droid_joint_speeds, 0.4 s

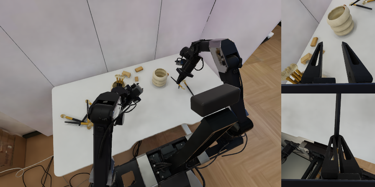R joints 3 139 -102 62 30 10, 375 -233 113, -13 49 -86, -20 -87 -46, 7. L joints -29 131 -38 -79 -27 37, 388 28 170, 54 -81 -22, -77 -38 -51, 35. Camera -44 193 802, 51 -21 -83, -37 -93 0

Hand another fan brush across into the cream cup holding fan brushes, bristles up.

[0.17, 0.04, -0.09, 0.18, 0.44, 0.07, 1.00, -0.26, 0.06, -0.01, -0.13, -0.07, 0.51, 0.63]
